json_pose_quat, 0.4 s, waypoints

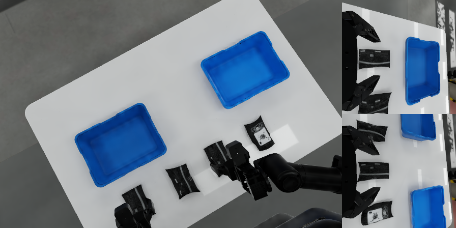R 272 -71 91, 47 3 -88, -4 -100 -6, 99. L 272 329 90, 47 0 -88, -1 -100 -1, 100. Camera 365 109 1167, 13 -7 -99, -48 -87 0
{"right": {"position": [0.272, -0.071, 0.091], "rotation": [0.023, -0.970, 0.025, -0.240], "gripper": 0.099}, "left": {"position": [0.272, 0.329, 0.090], "rotation": [0.002, -0.970, 0.007, -0.241], "gripper": 0.100}}

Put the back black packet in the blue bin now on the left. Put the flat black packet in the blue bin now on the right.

{"right": {"position": [0.266, -0.060, 0.089], "rotation": [0.018, -0.971, 0.025, -0.239], "gripper": 0.100}, "left": {"position": [0.265, 0.326, 0.087], "rotation": [0.008, -0.970, 0.009, -0.242], "gripper": 0.099}}
